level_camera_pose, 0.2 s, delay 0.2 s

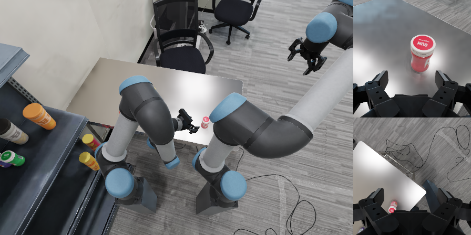R 524 609 600, 0 100 0, 45 0 -89, 85. L 108 1035 550, 65 64 41, 55 -2 -83, 75. Camera 1124, 0 87 49, 100 0 0
R631652400500600500545500411085 L527759387565564541555498417075

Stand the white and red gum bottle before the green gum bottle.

L544768391568562540551500414075
